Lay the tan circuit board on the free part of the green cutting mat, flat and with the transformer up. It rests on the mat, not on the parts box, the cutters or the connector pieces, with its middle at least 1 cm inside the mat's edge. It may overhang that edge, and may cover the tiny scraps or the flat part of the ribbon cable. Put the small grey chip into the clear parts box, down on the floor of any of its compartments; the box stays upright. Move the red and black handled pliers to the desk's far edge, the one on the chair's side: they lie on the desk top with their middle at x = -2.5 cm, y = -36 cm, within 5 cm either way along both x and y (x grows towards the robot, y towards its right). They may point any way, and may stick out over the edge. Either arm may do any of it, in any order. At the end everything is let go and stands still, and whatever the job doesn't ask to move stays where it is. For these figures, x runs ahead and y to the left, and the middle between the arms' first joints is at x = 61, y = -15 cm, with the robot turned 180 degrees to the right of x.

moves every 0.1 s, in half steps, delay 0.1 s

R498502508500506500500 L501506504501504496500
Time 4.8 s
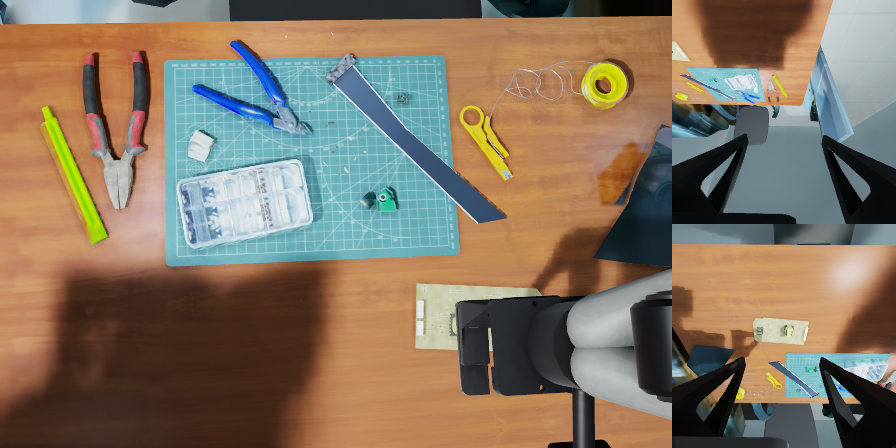C580 R550640247500600501400500495089e612583190 L444591232498584554400500496089e407586146

R496504513500512500500 L506512508500510492500
R491510531500524500495e494498515 L512524516499518481500
R487514544500532500495e489500522 L516530523502526473500
R485508556502538501493 L513532527501528469500
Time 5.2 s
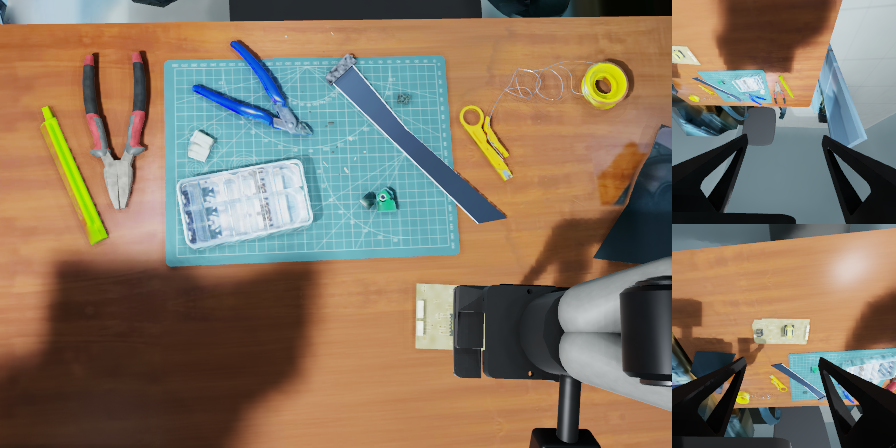C580 R549644250501600498400501509084e611585191 L446597236512584553401510507089e407588147

R484504562504538501500 L512528529503528470500
R482510555502538501493 L512528531505526470494
R479516550501538502500e481506528 L514526529505528470494
R479514550501538502493e482494532 L514522529505528470494e517556547
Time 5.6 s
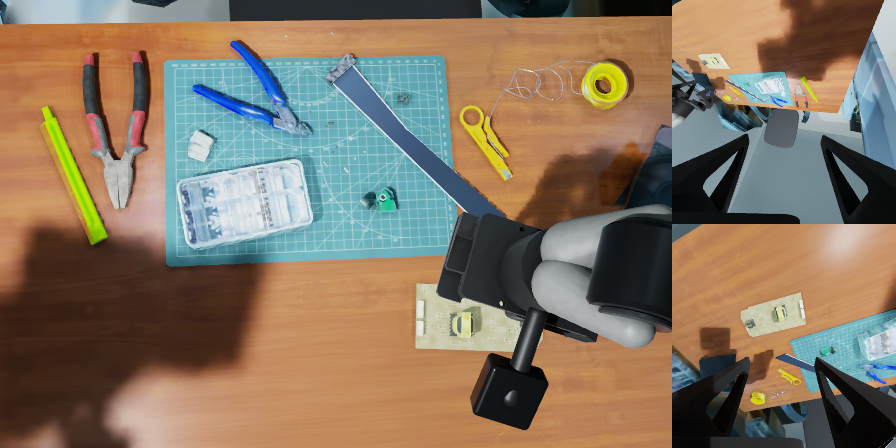C580 R546646261500600499407501536075e607589195 L448606242539579548408529526083e408596153

R487506559502538501500 L516520530505528468500e522552544
R487502559504536501494 L512530537501512484494
R483506545502530501500e479502529 L518546539494500500495
R484506533500524500500e485486529 L514542537493494508500e473456507
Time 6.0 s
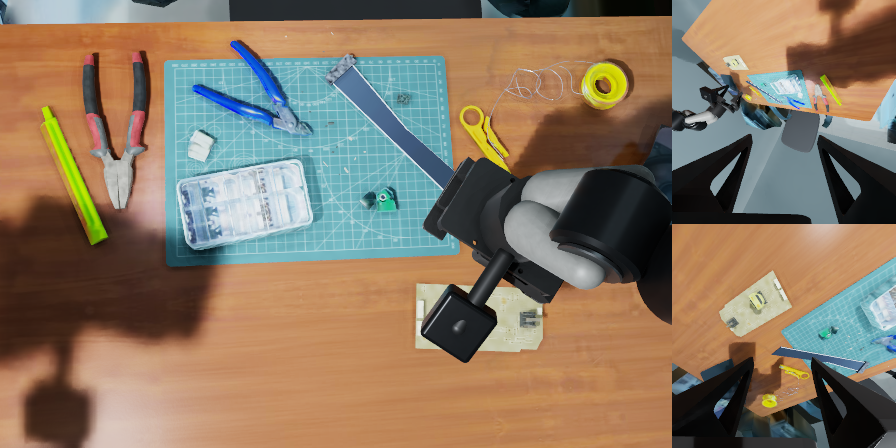C580 R545649270501600499419501558067e603590200 L451613249553573544415541534076e409601160

R487502536502522501495 L508544536492490514494e463434506
R487498544504524501495 L513556533489488517494
R486504540501526502500e479494527 L518570532484486518500
R487502523501516502500e489476524 L511538520492494512500
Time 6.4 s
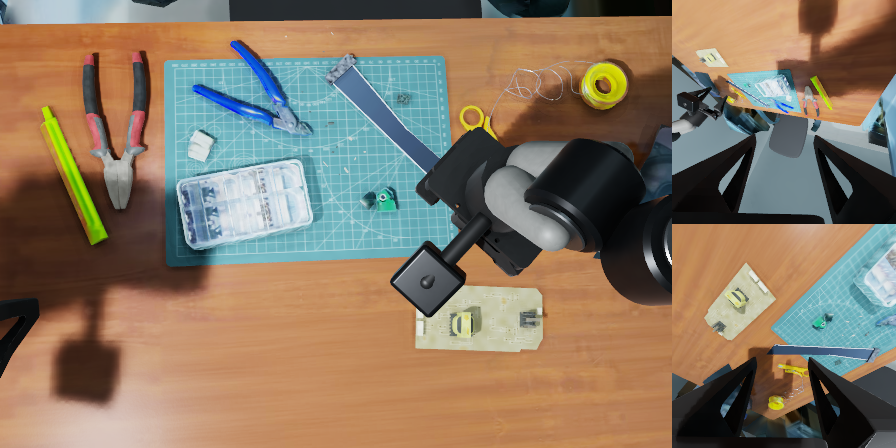C580 R543651277501600499430501571061e600590205 L453625257540581543409534523069e404591164

R488498526502516501500 L507526527496494513494
R487500531502522501500 L510542538493488517494
R485508535499526502500 L511556539487486521500
R486506519499514502500e484482525 L499518533497490516500
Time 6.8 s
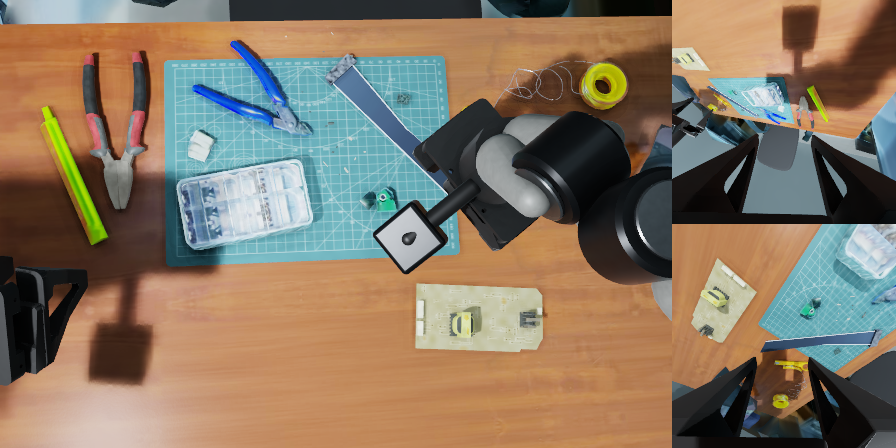C580 R542652282500600500440500580061e597588209 L457636261529588538404526515063e402584171

R487504521500514500491e484474527 L498508548500488513494
R490498533502522501491 L507536546494486515494
R491500543502528501500 L520554544490486514500
R482498524501514502500 L515524534498492508500
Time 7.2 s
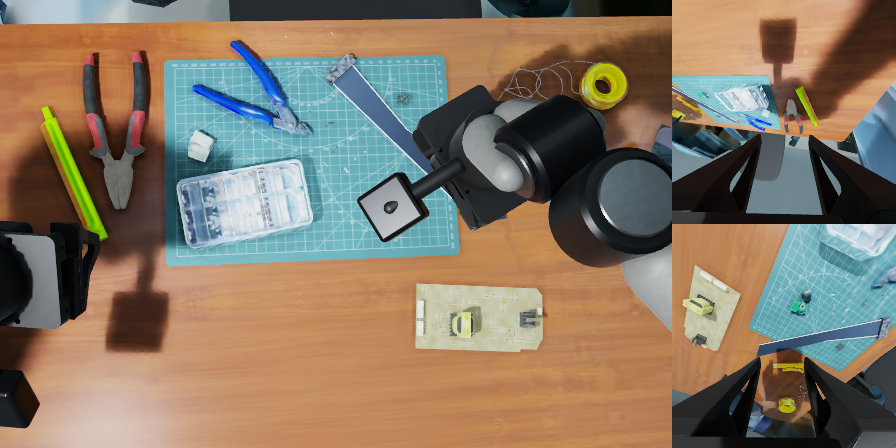C580 R541655286501600500452501588052e593587213 L458643269516592537401515505057e406586180

R482500524499514502500e479486523 L511524534497490510494
R488504532500522500500e473484529 L506544537491486516494
R484502539502526501500 L520558544489486516500
R479498523501514502500 L517532528493492508500
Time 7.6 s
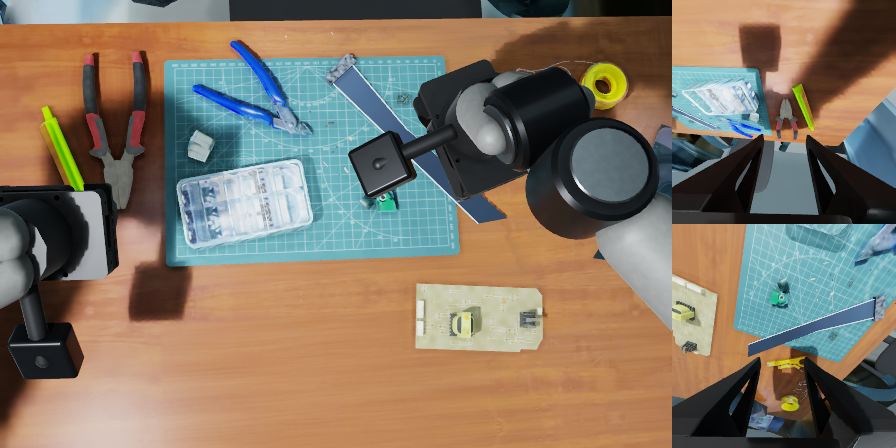C580 R540656292501600500465501594052e589587217 L459651277503594534400505495050e413593189

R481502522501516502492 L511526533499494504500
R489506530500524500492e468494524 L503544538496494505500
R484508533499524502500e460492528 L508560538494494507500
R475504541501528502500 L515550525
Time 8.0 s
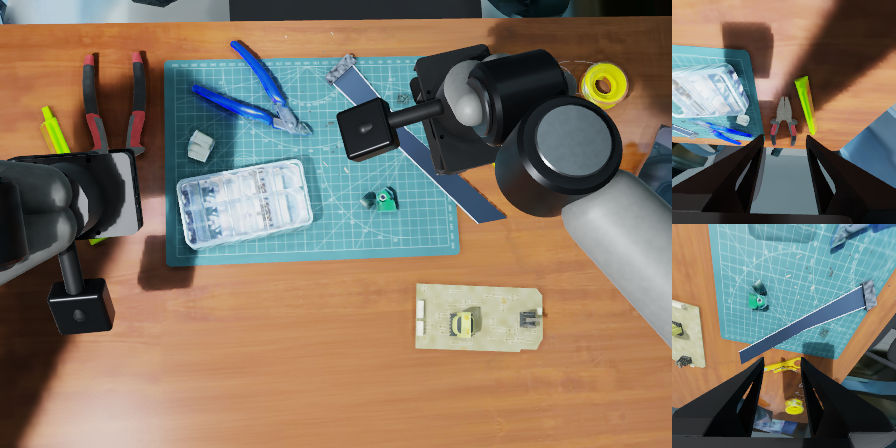C580 R540658297502600499478501598043e582588220 L460659284497595532400500490050e420599195

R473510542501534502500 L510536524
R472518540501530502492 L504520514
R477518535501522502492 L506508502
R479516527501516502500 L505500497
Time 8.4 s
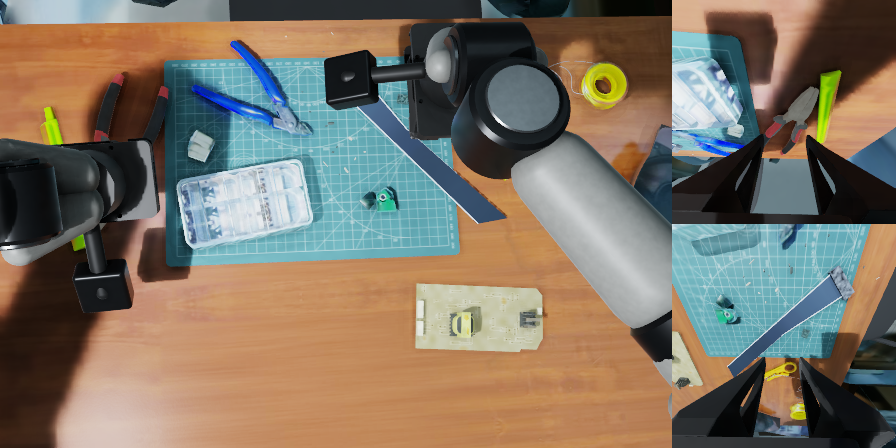C580 R537662304501600499498501600035e573589225 L460663287495595532401499490050e425602199

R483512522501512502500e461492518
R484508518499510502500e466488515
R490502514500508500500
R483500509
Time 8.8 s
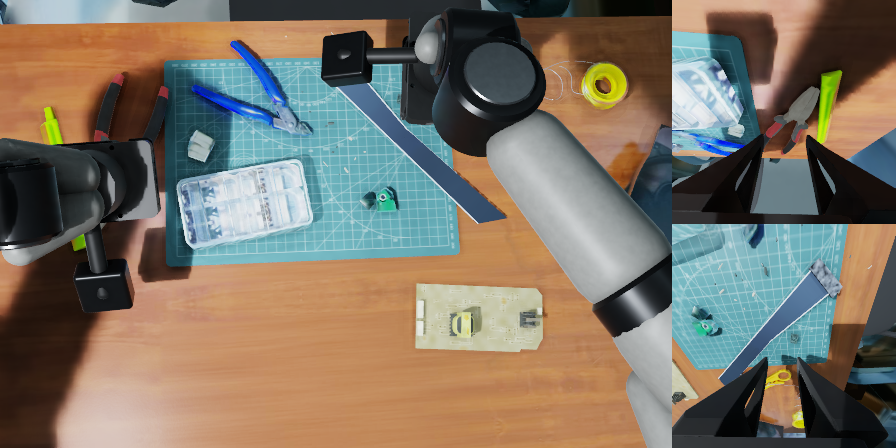C580 R536666307501600498505502600035e567589227 L460663287496595532400499490050e425602199

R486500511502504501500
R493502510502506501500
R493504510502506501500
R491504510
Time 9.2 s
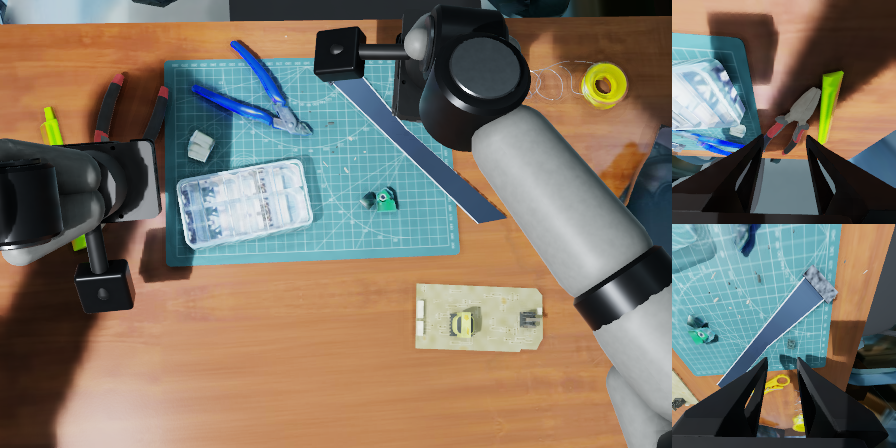C580 R535667308501600499508501600035e564589228 L461663287496595532400499491050e425602199

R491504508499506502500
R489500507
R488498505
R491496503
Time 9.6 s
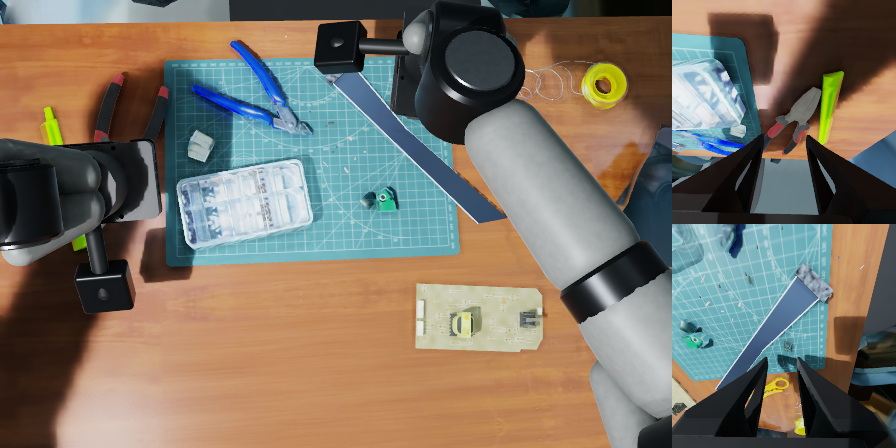C580 R535668309501600498511502599035e562589229 L461663287496595531400499491050e425602199

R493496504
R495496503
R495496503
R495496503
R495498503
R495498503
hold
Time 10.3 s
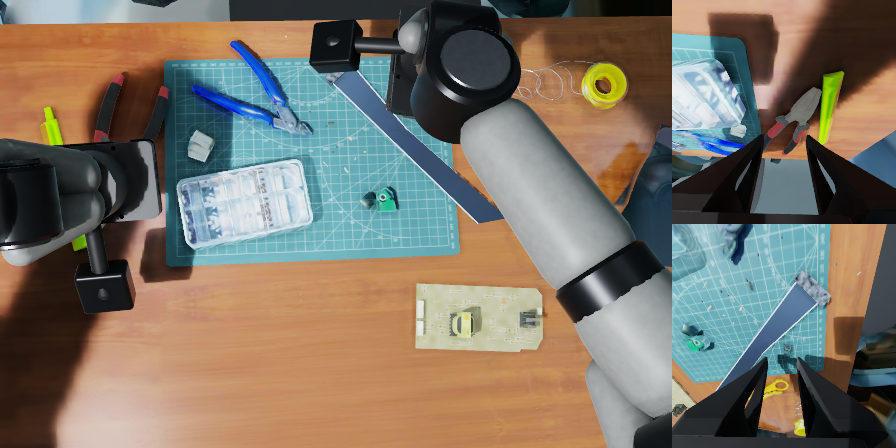C580 R534667309500600499511501599035e561589229 L461663287496595531400499491050e425602199

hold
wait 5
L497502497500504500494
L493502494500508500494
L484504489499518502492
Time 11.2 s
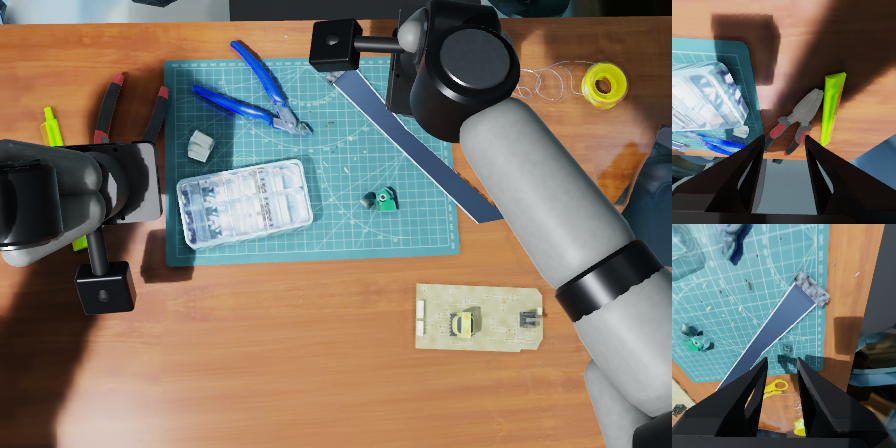C580 R534667309500600499511501599035e561589229 L462663287499595531400501494044e424601198

L477504485501524502500
L478502489501518502500
L482502490501514502496
L489504488500514500495
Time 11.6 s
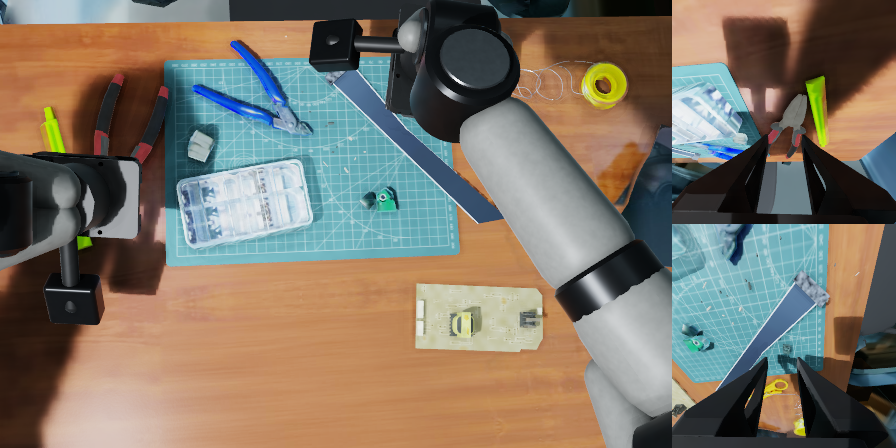C580 R534667309500600499511501599035e561589229 L458664284502595531400500508038e423600198

L489504488500514500500
L486504490501512502500
L490504491501510502500
L491506489499510502500
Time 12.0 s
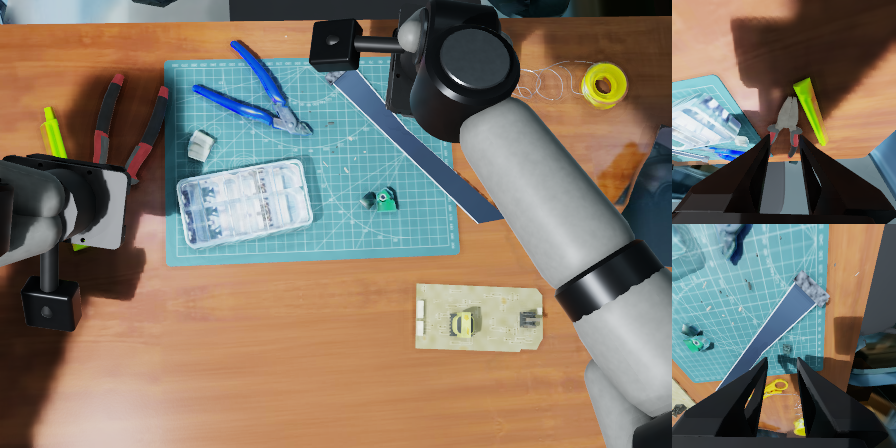C580 R534667309500600499511501599035e561589229 L456663284505594532401500516035e421599197

L491508487498512501500
L494504492499508502500
L495502496e492490498
Le494490500
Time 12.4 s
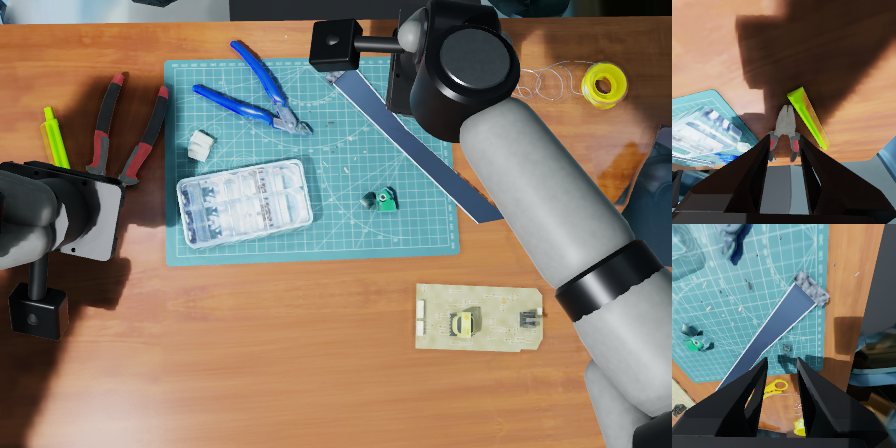C580 R534667309500600499511501599035e561589229 L456665281507595530402500522035e420598196

hold
hold
hold
hold
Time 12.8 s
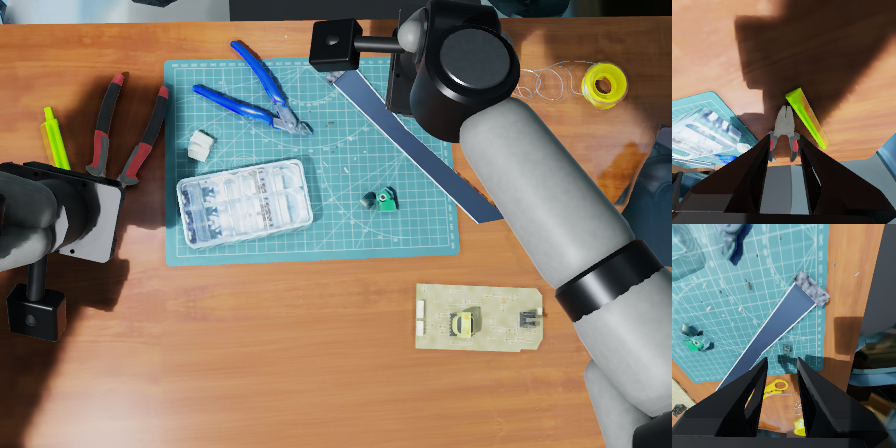C580 R534667309500600499511501599035e561589229 L455665281506595531402499522035e420597196

hold
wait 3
R499502502500502500495 L502504501
R497506503500504500495 L501508502500502500500
R495506503500506500500 L503508503
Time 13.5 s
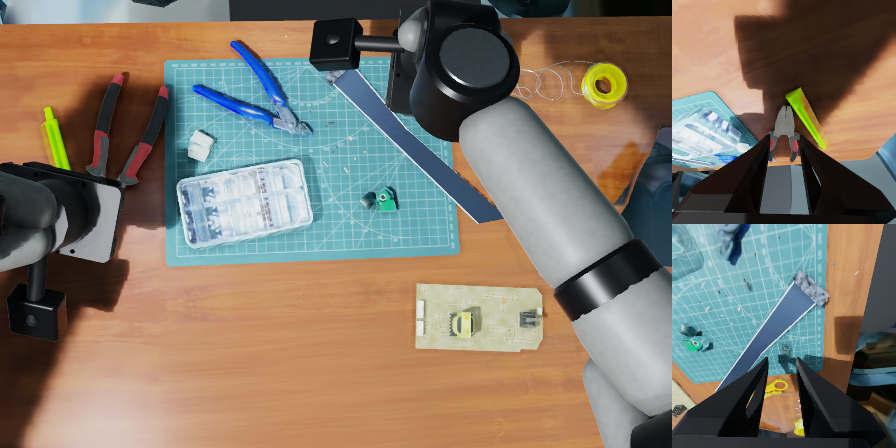C580 R534668310500600499513501599029e560589229 L455665281507595531403499522035e420597196

R493506502500506500500 L499510504500504500500
R495508503500506500500 L504508507
R498510501500508500500 L504508507
R498508499 L505504506
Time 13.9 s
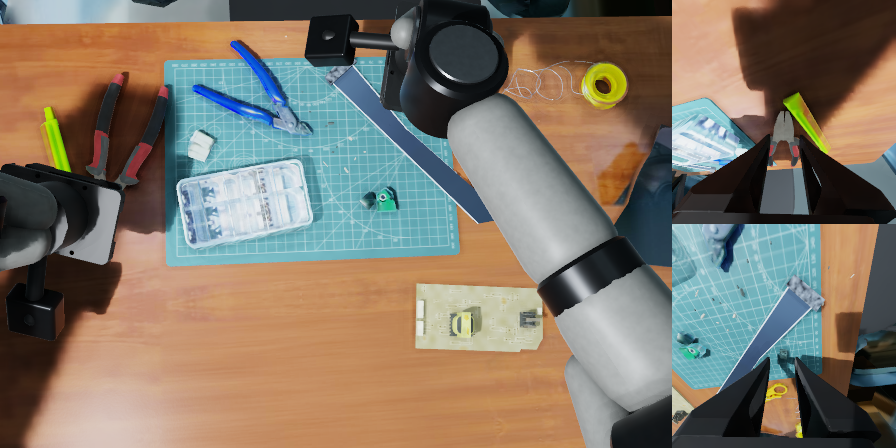C580 R533669311500600499516501599029e558589230 L455668282507595530403499524035e420598197

R498508499 L505504506
R501512498 L503508505
R501514498 L503510505
R499510498 L505508506
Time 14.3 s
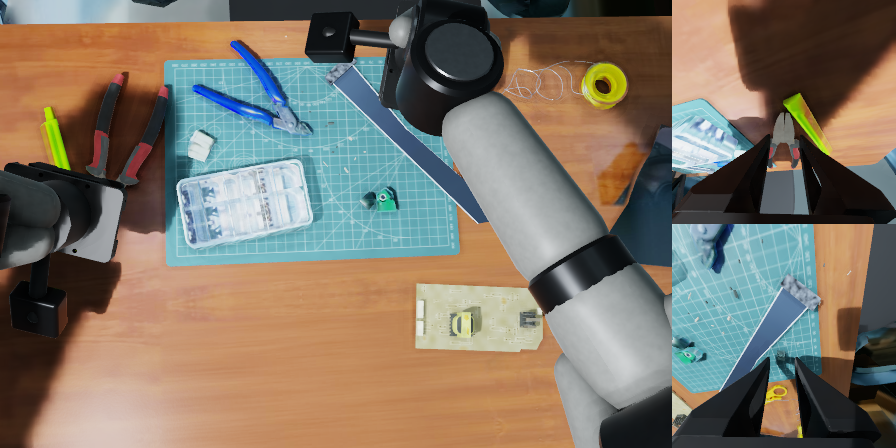C580 R534670311501600500518500598029e556589230 L455669282507595530403499524035e421598197

R497510497 L505506506e503492509
R497512497 L504508507e503492509
R499512496 L500504506
R499512496 L496502507
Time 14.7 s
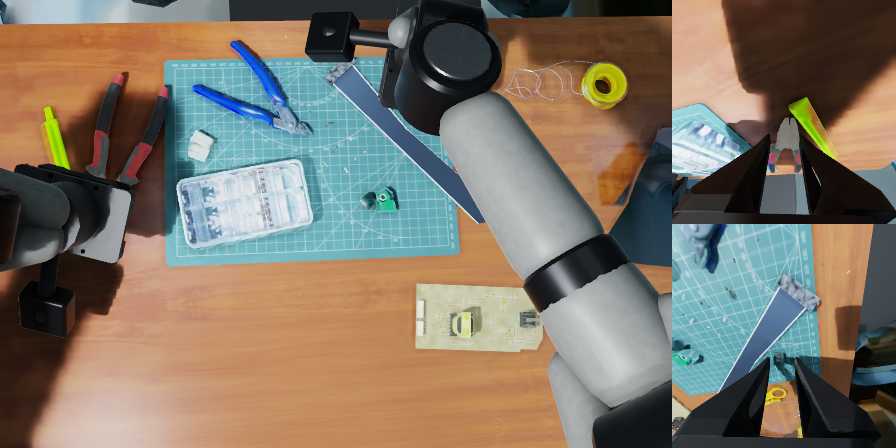C580 R533671311501600500518500598029e555589230 L456671282507595530403500524035e421597198

R497512497 L502498507
R497512497 L500498506
R495512494 L503498505
R497512495 L501498504
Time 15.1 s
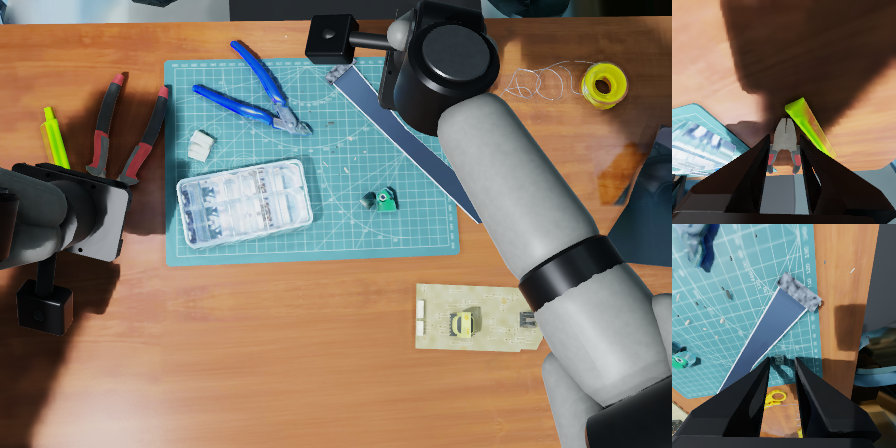C580 R533672312501600500518500598029e554589231 L456671282507595530403500524035e422597198

R499512496 L501498504
R499510496
R499508496 Le499490504
R499508496 Le497490503
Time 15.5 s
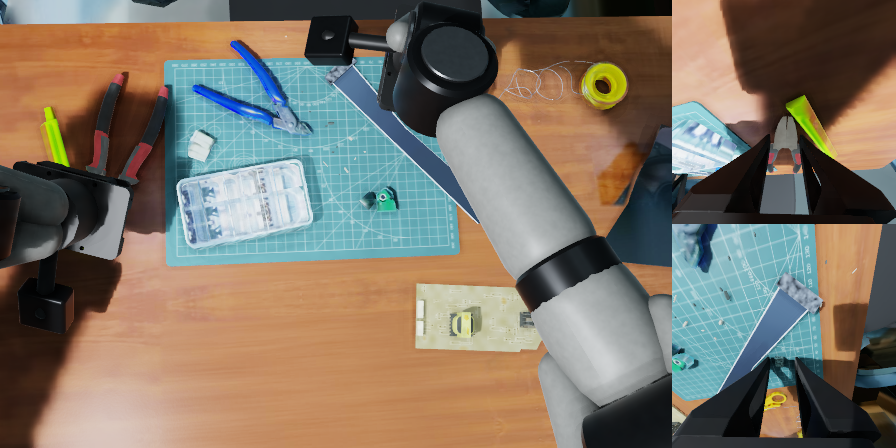C580 R533672312501600500518500598029e554589231 L456671283507595531403499524035e422597199

R500500500 L500500500
L500500500
hold
hold
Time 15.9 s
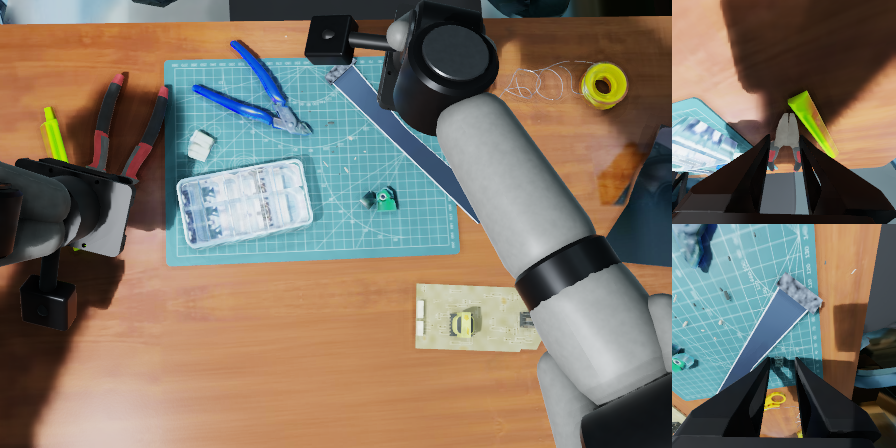C580 R533672312501600500518500598029e554589231 L457670283508595531403500524035e422596199

L499502498
L497504495
R500500500500500500471 L497502497500500500466
R500500500502500501471 L497502497500500500466
R500500500500500500485 L499502496500500500475
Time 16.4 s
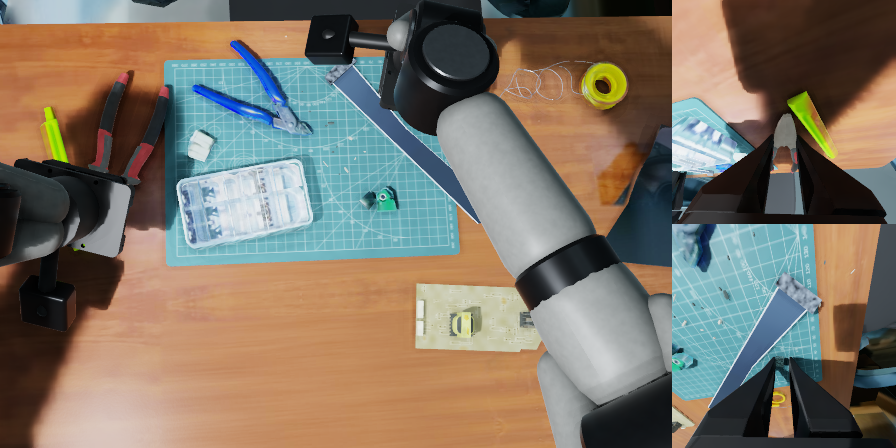C580 R533672312500600500518500598008e554589231 L456670283508595531403500524026e422596199

R500498500500502500493 L499502498500500500475
R502502499500502500493 L497502497500500500475
R500500500500500500493
R497486497 L498486506
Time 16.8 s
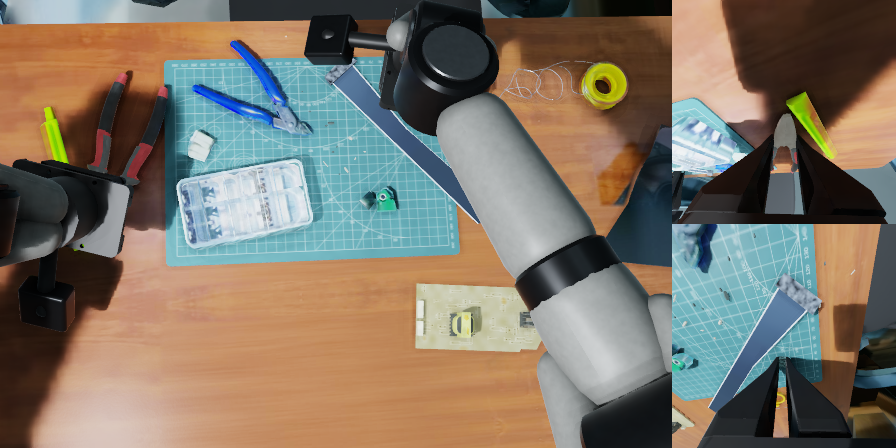C580 R533672312501600500518500598008e554589230 L456670283508595531403500524026e421596199

R493474494 L500470515
R483458480500498500493 L499466531500490500490
R479450467500494500493 L495464551504478501490
R483456472 L501470546504480499490
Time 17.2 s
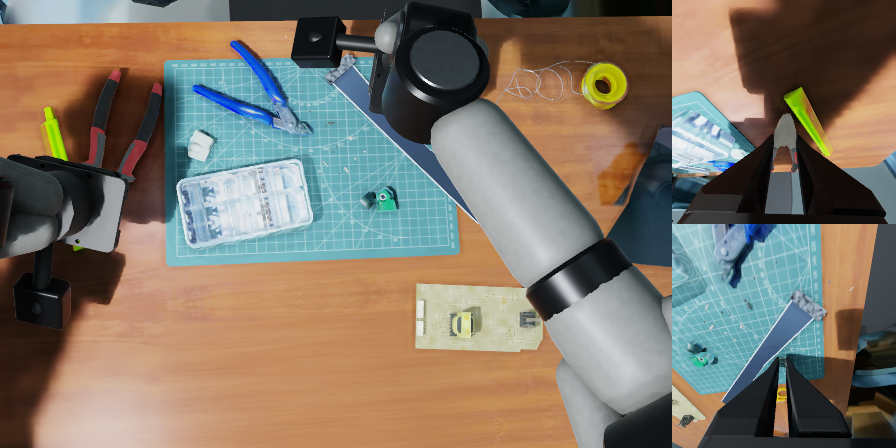C580 R528666308500600500514500599008e559590229 L454667286504595530401499517026e423596201

R481478467501490498493 L511480541503480497490
R470496454501484498493 L508490544502476499490
R456500445498480501493 L502490549504474499490
R456504445498482501493 L506486550505474497490
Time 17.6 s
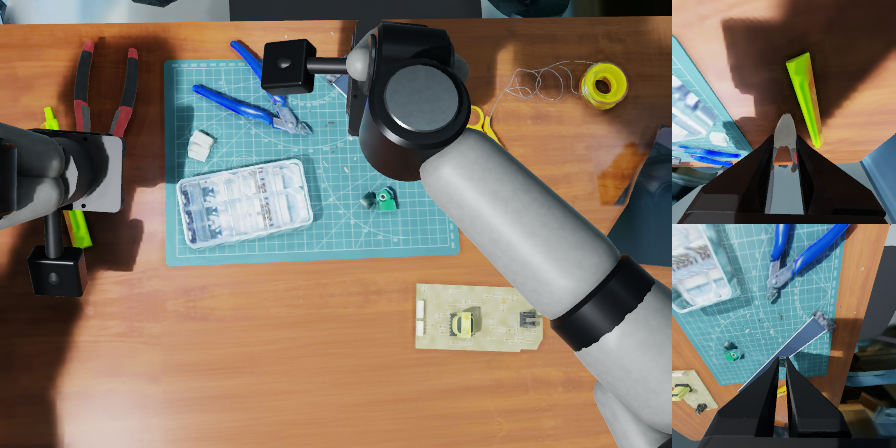C580 R520661301500600502503498600008e565589227 L454667292499595530400499501026e427597205

R462504445498484499493 L506486552503472497490
R460506444498482499493 L506486550502474499490
R462504451498484499493 L510486545504478499490
R472504460498488499493e504490501 L509486540505480497490
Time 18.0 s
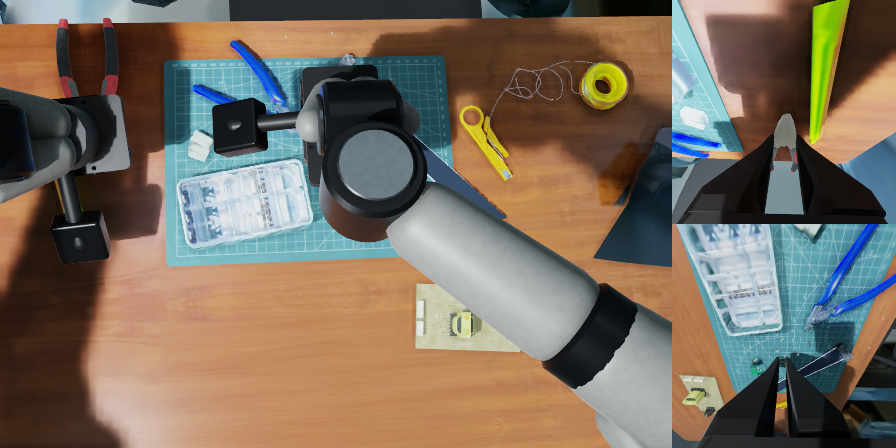C580 R512662291500600501490499599008e567590226 L453668299493595529401498483026e432598209

R480502469498492499493e504488501 L508486536503484497490
R485498479500494500493 L504486530502486499490
R485494487502494501493 L505486526504488499490
R489496488 L506486523502492499490
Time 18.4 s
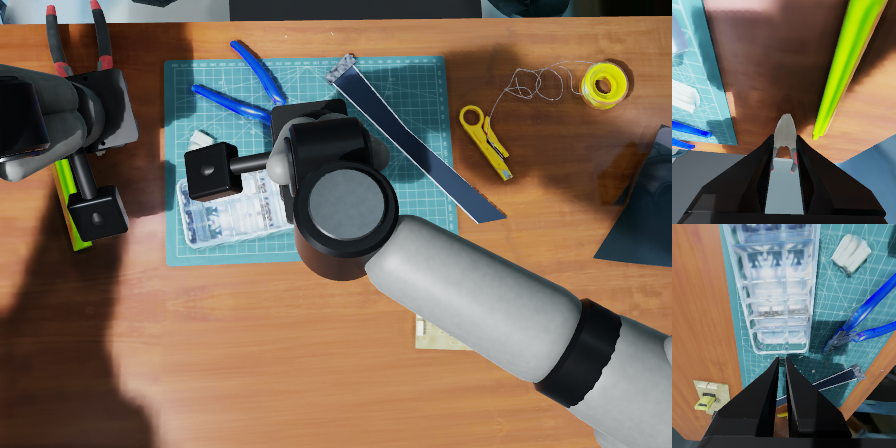C580 R507663285500600499484501599008e567590226 L453668303491595529404499473026e435598211

R493500488500496500493 L506488521502494499490
R495498490 L504486520502494499490
R494498492502496501493 L503486518504494499490
R495502490 L504484520504494499490
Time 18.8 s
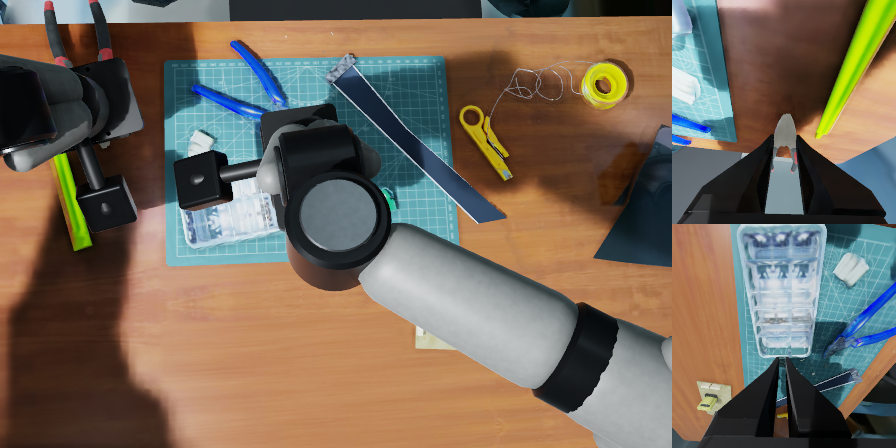C580 R506663283500600499482501598008e567590226 L453668305490595529405499470026e437598213

R496500493501498498493 L503488518502494499490
R496500493501498498493e499490504 L507486519502494499490
R496500493 L504486516
L504486516
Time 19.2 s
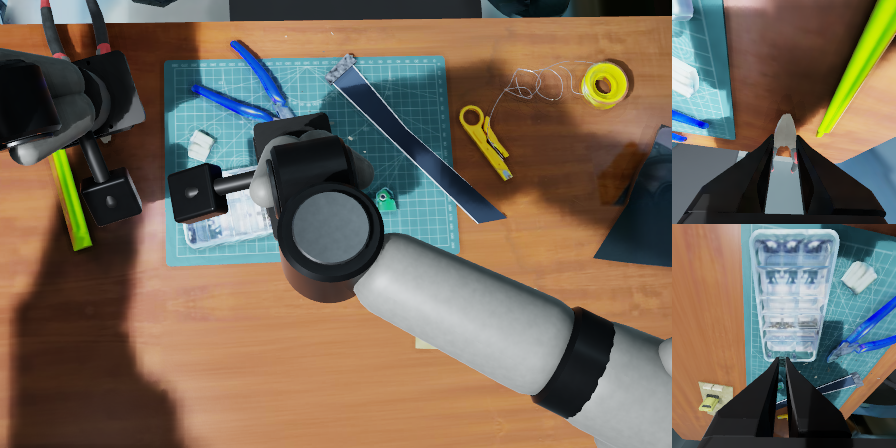C580 R505663281500600500479501598008e567589226 L453668306489595528406499467026e438598213

L504486514
L505486512
L505486512
L503486511
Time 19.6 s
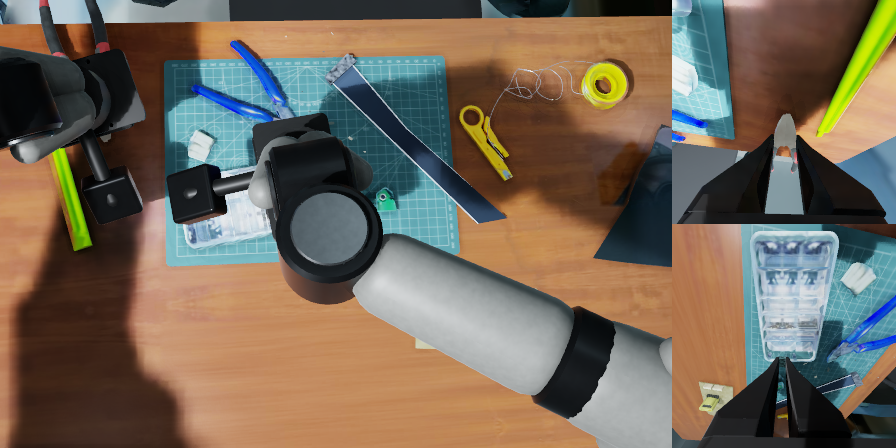C580 R505663281501600500480500598008e567589226 L453668306489595528406499466026e438598214

L503488509
L502492507
hold
hold
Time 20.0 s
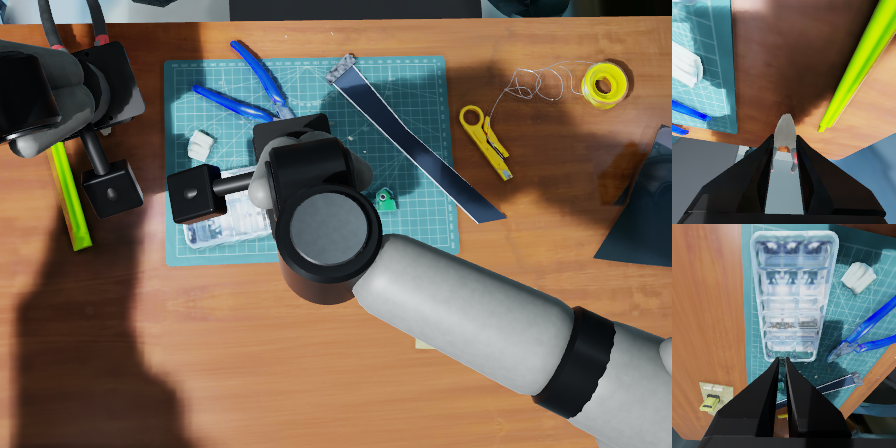C580 R505663281501600500480500598008e567589226 L454666307490595529406500466026e439598214

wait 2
R496508501 L500510500
R491516502499498502493 L500518500
R491514502 L502516499
R492514500 L505516497
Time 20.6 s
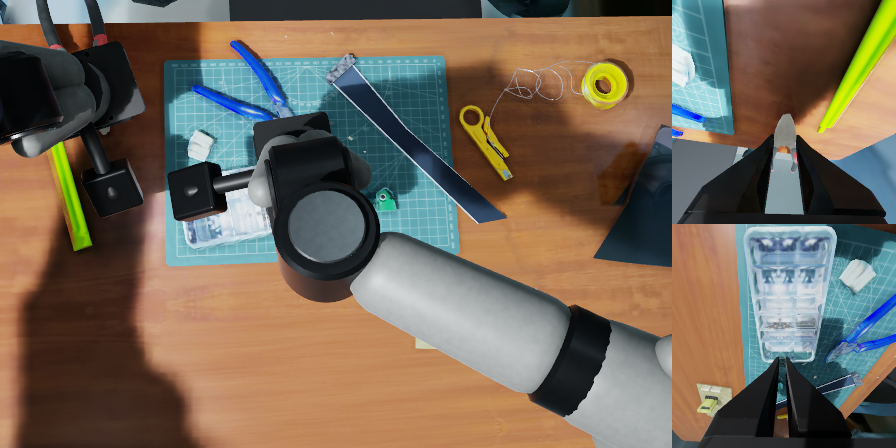C580 R505665282501600500481500598008e567589226 L453668308488595529406499465026e440598214

R492514500 L504518499
R492516498 L509518498
R494512498 L507516496
R494512500 L507508498
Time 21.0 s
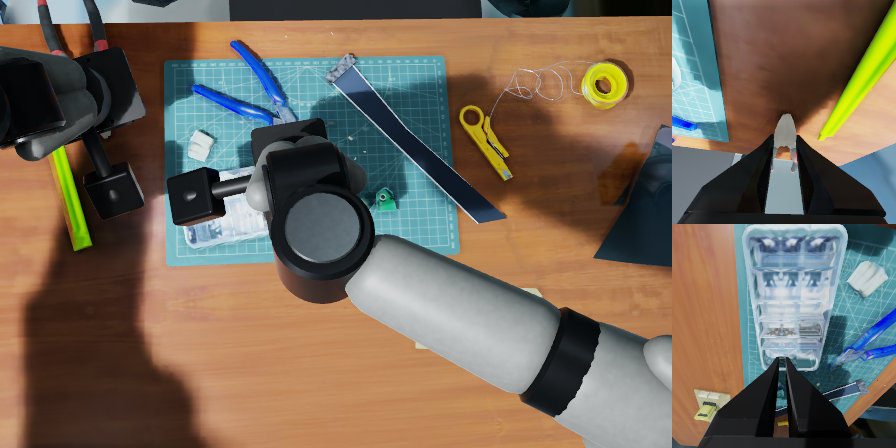C580 R504667281501600499480501598008e566590226 L452670308488595529406499465026e440598215

R495512503 L507506498
R496512501 L505506497
R496510501 L507504498
R495506503502496501514 L505504497501502498517
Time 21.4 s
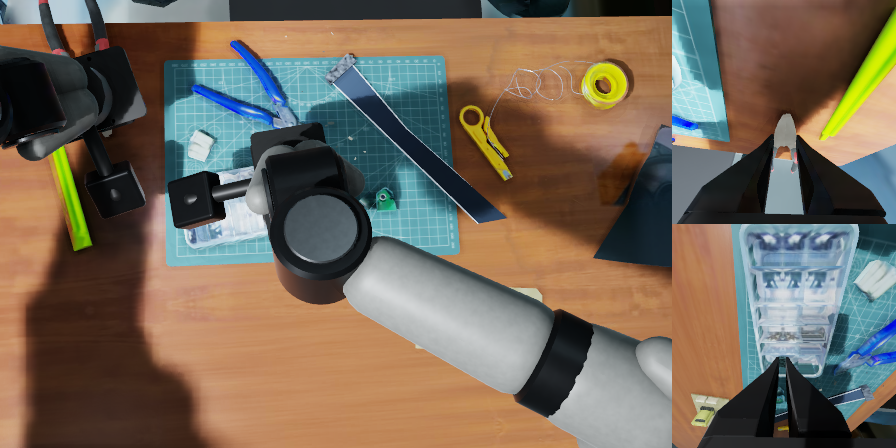C580 R504669281501600499480501598008e565591226 L453670308488595529406499465026e441598215

R495502503502496501514 L505504497501502498517
R497500503500498500512 L503504497500502500516
R497500503 L502506494
L501504496
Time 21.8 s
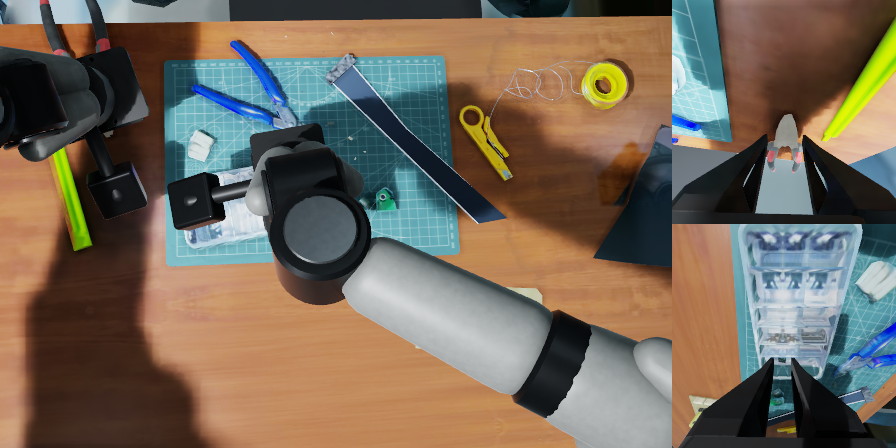C580 R504670281501600499480501598020e565591225 L454670308489595530406500466042e441598215

R497498503 L499504498
hold
L499504498
hold
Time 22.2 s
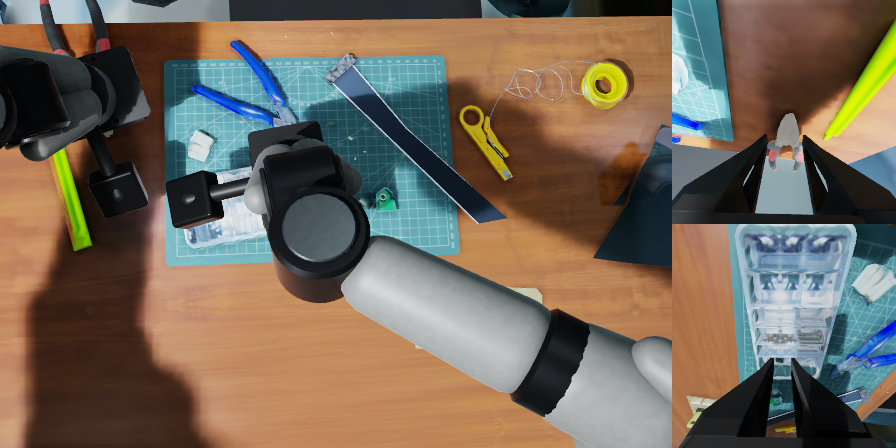C580 R503669281500600500479500598020e565591226 L454670308489595530406500467042e440598214

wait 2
R500484500 L501490496
R500466500 L502478492
R514438487502502501507 L500452479
R535414481502506499507 L493434467
R563446471501510496511 L483440459
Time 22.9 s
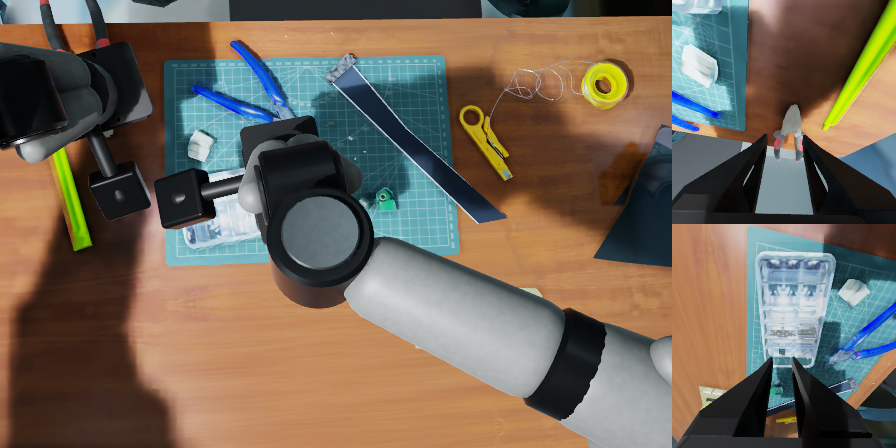C580 R504658280499600501479499598026e570588225 L457661305491595531405502467042e435599211

R573486463499512498508 L471454458
R579510452497514497505 L469462455
R556512465497510497500 L478478468
R552506465498510499507 L476476474
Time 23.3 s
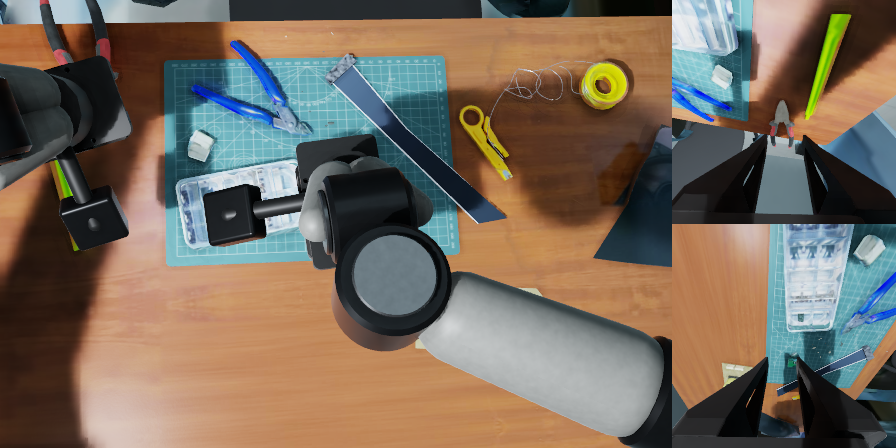C580 R516656273501600500486500599034e581583221 L453652298490595531405501468042e427598204

R556500460500510500507 L478470468
R570504452498512499505 L473464463
R557508469499512498500 L476476474
R552506465498510499508 L482488482
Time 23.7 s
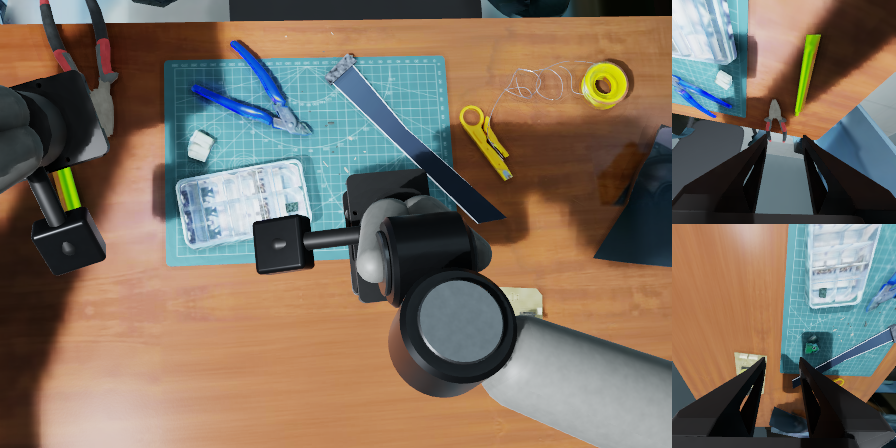C580 R526656267500600500491500600040e590582216 L450646293490595531405501467042e421597200

R556500460500510500507 L490492485
R571502450498512499500 L487488486
R558506467499512498500 L488490492
R546508472499510498505 L491496495
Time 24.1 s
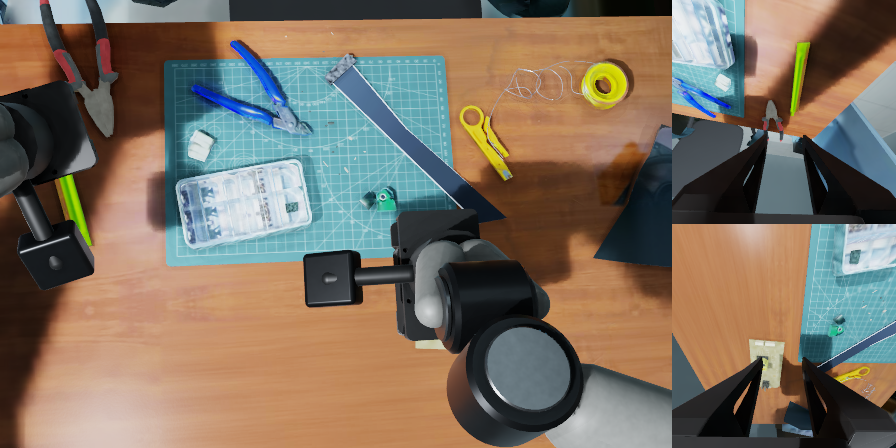C580 R536656259500600500496500600047e597580209 L449645290490595531405501467042e419595198

R540510470498508499505 L495498496e490482499
R545512469498508499500 L494498498e489480501
R543512475499508498500 L494498500
R530508477498506499500 L496490505
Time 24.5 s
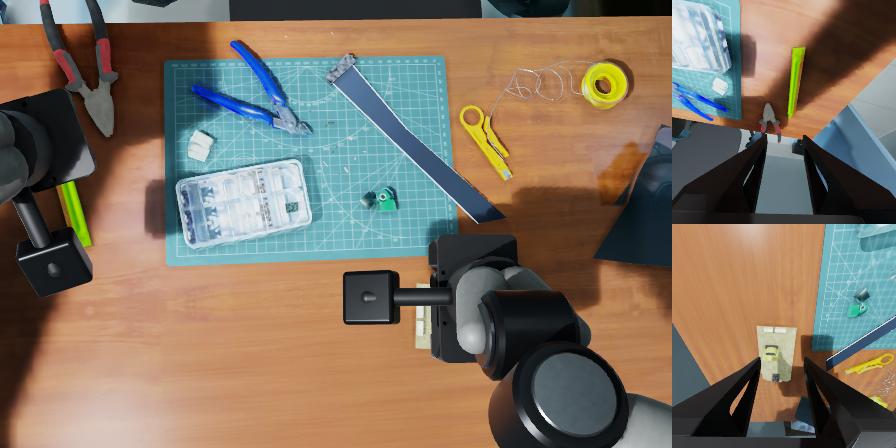C580 R542658255501600500500500600051e602579205 L449645290489595530406500467042e418594197

R520504481 L499496502
R519506487
R514510487500504500500
R511508491 Le493484502
